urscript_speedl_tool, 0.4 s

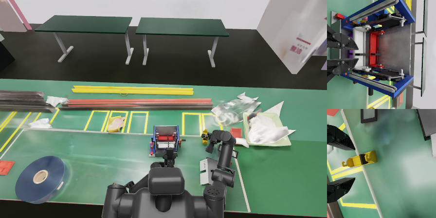R 387 1205 678, 0 89 45, -92 -18 34, 68. L 50 1147 541, -1 50 86, 100 -2 2, 23. Camera 1324, 1 77 64, 100 -1 0

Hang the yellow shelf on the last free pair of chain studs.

speedl(in_tool([0.033, -0.023, 0.029, 0.08, -0.10, -0.24]), a=5) # right
rq_move(95) # right
speedl(in_tool([0.000, 0.000, 0.000, 0.00, 0.00, 0.00]), a=5) # left
rq_move(199) # left
